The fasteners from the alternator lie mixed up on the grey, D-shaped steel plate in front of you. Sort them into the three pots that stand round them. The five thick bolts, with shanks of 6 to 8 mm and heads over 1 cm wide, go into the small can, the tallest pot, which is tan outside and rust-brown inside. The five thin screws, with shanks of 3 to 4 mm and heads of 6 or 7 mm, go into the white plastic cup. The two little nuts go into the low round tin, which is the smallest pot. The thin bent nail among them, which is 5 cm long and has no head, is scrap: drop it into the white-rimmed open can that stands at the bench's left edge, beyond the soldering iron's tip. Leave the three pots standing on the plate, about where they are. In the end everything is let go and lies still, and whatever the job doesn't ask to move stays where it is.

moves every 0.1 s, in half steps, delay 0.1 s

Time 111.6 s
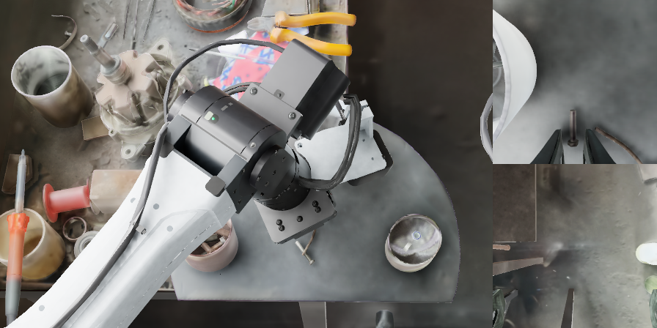C565 R569657316503588547600499494099 L496675317522597515537506407016

hold
L500500500500502502495
L500500500500502502495
L500500500500502500495
L500500500500500500495
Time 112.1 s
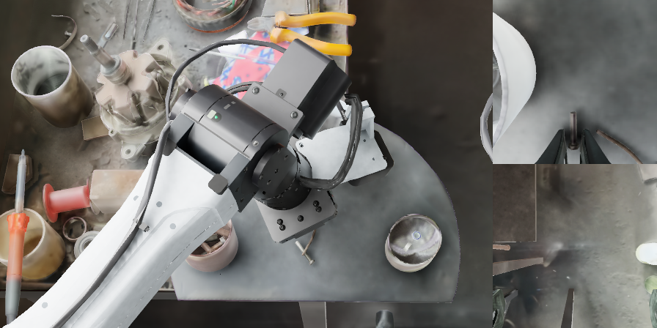C565 R569657316503588547600499494099 L496675317522597515536506407011

L500500500500500500495
L500500500500500500495
L500500500500500500495
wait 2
L499488496502500498507
L495476493507500495500
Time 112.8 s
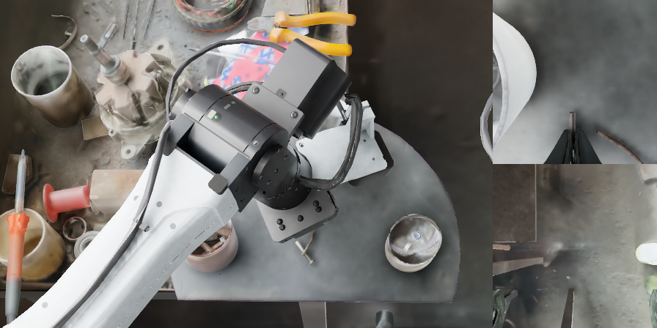C565 R569657316503588547600499494099 L496675317522597515536506407005

L489456488511500491500
L486434484518500486500
L486436484518500486500
L488450486514500490500
L493472491507500495500
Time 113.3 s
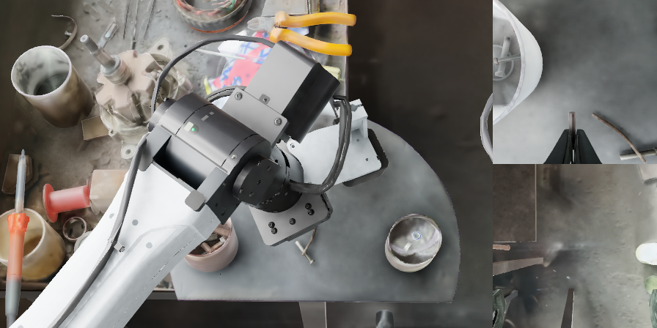C565 R569657316503588547600499494099 L494669316526594520536510407005

L495482495505500497500
L495482495505500497500
L495482495505500497500
L495482493
L497484495
L498488498
L500494500
